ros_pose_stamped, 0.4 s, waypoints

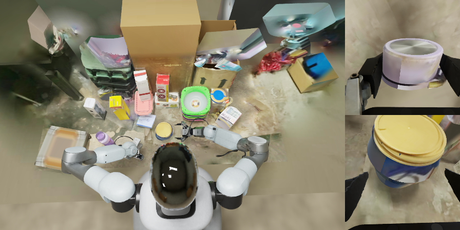R 421 -4 158, 21 82 -54, 95 -4 30, 91. L 260 283 68, 0 0 -100, -46 -89 0, 65. Camera 10 -2 1609, 35 1 -94, -3 -100 -2
right_pose: {position: {x: 0.4212, y: -0.0036, z: 0.1581}, orientation: {x: -0.584, y: -0.655, z: -0.425, w: 0.221}}
right_gripper: {position: 0.0910}
left_pose: {position: {x: 0.2601, y: 0.2833, z: 0.0676}, orientation: {x: -0.972, y: 0.236, z: 0.000, w: 0.000}}
left_gripper: {position: 0.0649}

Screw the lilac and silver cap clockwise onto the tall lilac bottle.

right_gripper: {position: 0.0922}
left_pose: {position: {x: 0.2620, y: 0.2464, z: 0.0717}, orientation: {x: -0.998, y: -0.068, z: 0.001, w: -0.001}}
left_gripper: {position: 0.0234}
